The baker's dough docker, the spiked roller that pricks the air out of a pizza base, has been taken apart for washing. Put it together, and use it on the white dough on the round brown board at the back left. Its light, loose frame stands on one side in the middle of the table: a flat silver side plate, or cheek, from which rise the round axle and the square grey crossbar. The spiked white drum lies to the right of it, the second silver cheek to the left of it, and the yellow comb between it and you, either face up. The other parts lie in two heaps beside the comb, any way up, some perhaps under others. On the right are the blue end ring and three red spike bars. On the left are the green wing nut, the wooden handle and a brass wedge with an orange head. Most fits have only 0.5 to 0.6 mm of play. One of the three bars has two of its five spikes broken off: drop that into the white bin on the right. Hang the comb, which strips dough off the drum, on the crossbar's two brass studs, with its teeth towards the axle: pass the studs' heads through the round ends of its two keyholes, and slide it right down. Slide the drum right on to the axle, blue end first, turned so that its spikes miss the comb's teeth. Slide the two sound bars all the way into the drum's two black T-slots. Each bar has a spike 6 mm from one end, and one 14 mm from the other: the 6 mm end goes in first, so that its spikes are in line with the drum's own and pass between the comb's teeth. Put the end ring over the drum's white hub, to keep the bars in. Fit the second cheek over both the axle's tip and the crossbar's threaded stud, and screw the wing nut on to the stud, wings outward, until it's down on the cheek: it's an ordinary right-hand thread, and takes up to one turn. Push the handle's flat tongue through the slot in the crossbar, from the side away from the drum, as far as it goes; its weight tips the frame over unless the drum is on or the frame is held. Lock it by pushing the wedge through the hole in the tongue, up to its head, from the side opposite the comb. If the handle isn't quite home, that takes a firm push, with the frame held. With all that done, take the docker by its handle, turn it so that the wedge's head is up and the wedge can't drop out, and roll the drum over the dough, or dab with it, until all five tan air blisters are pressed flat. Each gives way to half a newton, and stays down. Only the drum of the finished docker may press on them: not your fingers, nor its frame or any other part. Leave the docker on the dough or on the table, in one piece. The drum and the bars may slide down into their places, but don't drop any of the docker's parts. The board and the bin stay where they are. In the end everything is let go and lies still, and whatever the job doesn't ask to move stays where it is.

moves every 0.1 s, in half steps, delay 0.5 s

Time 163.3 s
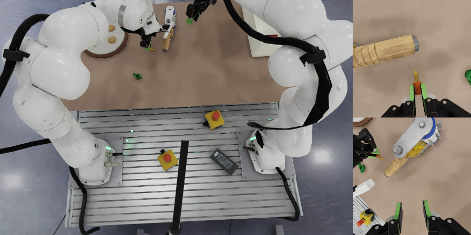C573 R508724428472594482569533564041e578638334 L459759423507599490481491402015e412642329

R498490496508514476500 L527484552502492472490
R489488491507510480500e475506486 L515488547501494478490
R483488489509510483500e473506482 L519492539501496480490
R492490493513516479500 L548482537502494474490
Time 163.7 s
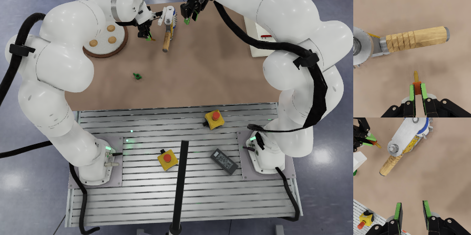C573 R505721425485598485578521559041e575638333 L458758432521597491484495401015e412644333

R483486483520518475500 L552488531501496478490
R477486480522518475500 L547496511501500492490
R485492487523518479500 L540488497
R485492489527518482500 L514488499
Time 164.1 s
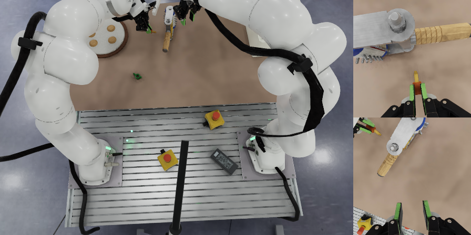C573 R504720425497599490585507552041e571639330 L462757441536593494489498401015e414647339

R481492487529516486500 L492494499
R483498485529514488500 L500492498
R485500489531514492500 L506490496
R483500487534512494500 L504490498
